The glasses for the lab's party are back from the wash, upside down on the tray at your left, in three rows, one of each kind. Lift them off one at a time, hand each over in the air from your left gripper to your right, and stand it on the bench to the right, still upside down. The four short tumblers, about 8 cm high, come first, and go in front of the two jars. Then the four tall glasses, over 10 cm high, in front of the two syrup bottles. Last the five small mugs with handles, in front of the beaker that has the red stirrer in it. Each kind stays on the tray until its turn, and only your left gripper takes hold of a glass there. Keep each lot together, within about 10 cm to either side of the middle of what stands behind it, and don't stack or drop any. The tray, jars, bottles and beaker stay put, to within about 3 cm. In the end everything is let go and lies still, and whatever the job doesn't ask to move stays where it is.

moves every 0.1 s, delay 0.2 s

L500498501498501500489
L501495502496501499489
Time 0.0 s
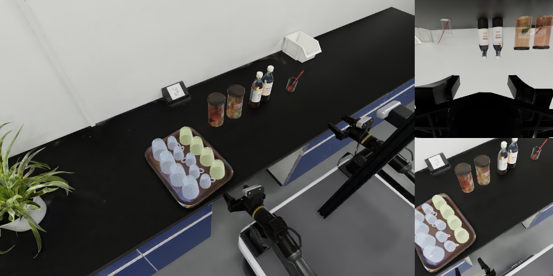C552 R653703432445510583417496445085 L532716353452538579412474459086

L501488507490504498494
L501479512486506498500
L496466526485509496500
L491460539484511495500
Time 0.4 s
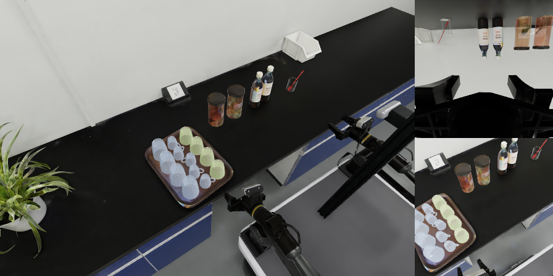C552 R653703432445510583417496445085 L532718354456550574410472466075

L482466553485513494500
L474472561486515493500
L468486565489515492500
L465496566492513491500
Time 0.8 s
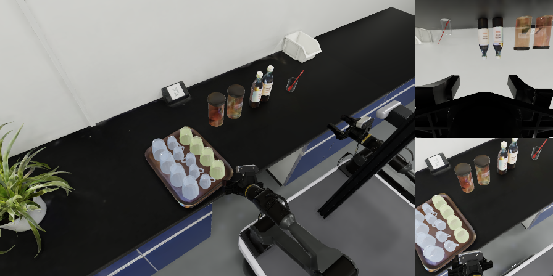C552 R653703432445510583417496445085 L528711368471570565404474487075

L469505556495510491500
L474508546497508492500
L484502531500505494500
L492496521502503495500
